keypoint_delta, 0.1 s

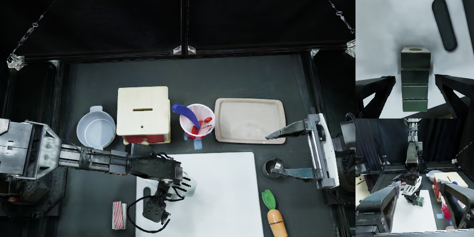R 189 611 145, -100 0 -5, -5 3 100, 63. L -35 885 128, -2 100 0, -93 -2 36, 59. Camera 918, -2 94 34, 100 2 0

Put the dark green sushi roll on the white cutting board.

R500500500500500500500500500 L504455498507504502515497499
